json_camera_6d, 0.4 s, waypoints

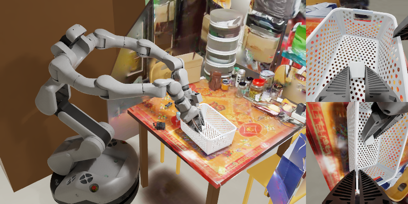R 259 161 1718, 49 72 49, 78 -62 13, 8. L 286 146 1858, 38 92 12, -74 38 -55, 43. Camera 1236, 0 -83 -56
{"right": {"position": [0.259, 0.161, 1.718], "rotation": [-0.398, -0.319, 0.860, 0.776, -0.617, 0.130], "gripper": 0.008}, "left": {"position": [0.286, 0.146, 1.858], "rotation": [0.552, -0.122, -0.825, -0.742, 0.381, -0.553], "gripper": 0.043}}

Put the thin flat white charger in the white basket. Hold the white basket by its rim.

{"right": {"position": [0.259, 0.161, 1.719], "rotation": [-0.398, -0.319, 0.860, 0.776, -0.617, 0.130], "gripper": 0.000}, "left": {"position": [0.288, 0.166, 1.865], "rotation": [0.554, -0.121, -0.823, -0.741, 0.380, -0.554], "gripper": 0.000}}
